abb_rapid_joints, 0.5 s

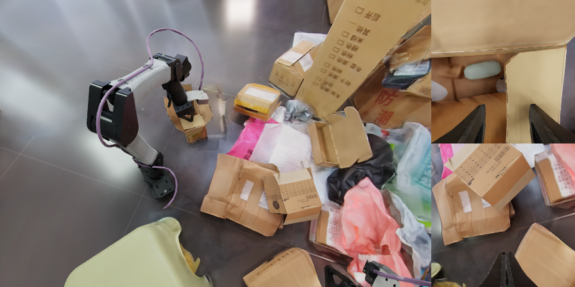R joints 4 70 80 -74 -28 -8, 251 -213 292, 36 49 -79, 39 -85 -35, 0. L joints 35 86 64 -70 16 49, 226 414 132, 13 -25 -96, -24 -95 21, 35. Camera 76 -18 810, 23 36 -90, 84 -54 0
T_ROB_R: MoveAbsJ [4.0,69.7,80.3,-74.3,-27.9,-8.1], vmax, fine, tool0;
T_ROB_R: g_MoveTo 0.0;
T_ROB_L: MoveAbsJ [35.5,86.3,64.4,-70.3,16.0,48.5], vmax, fine, tool0;
T_ROB_L: g_MoveTo 35.3;

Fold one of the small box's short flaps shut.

T_ROB_L: MoveAbsJ [35.7,86.7,62.5,-69.3,17.8,49.1], vmax, fine, tool0;
